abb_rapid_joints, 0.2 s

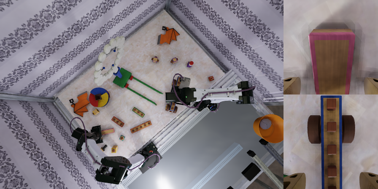R joints 50 88 64 -74 22 108, 196 -168 110, 21 -34 -92, -83 -56 2, 55. L joints 27 114 76 -52 0 -36, 320 458 13, -1 1 -100, 88 -48 -1, 66. Camera 259 98 950, 9 -6 -99, -65 -76 -1
T_ROB_R: MoveAbsJ [49.5,87.6,64.5,-74.0,22.3,107.5], vmax, fine, tool0;
T_ROB_R: g_MoveTo 55.0;
T_ROB_L: MoveAbsJ [27.4,114.3,75.9,-52.1,0.0,-35.7], vmax, fine, tool0;
T_ROB_L: g_MoveTo 65.7;

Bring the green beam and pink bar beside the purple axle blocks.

T_ROB_R: g_MoveTo 55.5;
T_ROB_L: g_MoveTo 25.6;
